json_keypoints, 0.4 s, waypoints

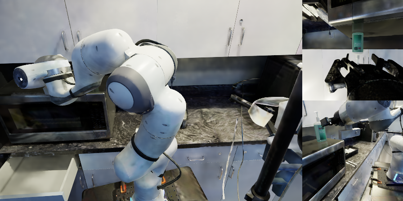R 503 242 472, 86 -42 -28, 43 90 0, 88. Camera -465 112 818, 83 -23 -50, -26 -96 0
{"arm": {"points": [399.1, 291.8, 505.3, 479.6, 193.3, 471.6, 526.2, 290.3, 471.6]}}

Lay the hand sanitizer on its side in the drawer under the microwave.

{"arm": {"points": [440.7, 272.6, 486.9, 524.8, 176.6, 455.3, 568.2, 274.8, 454.9]}}
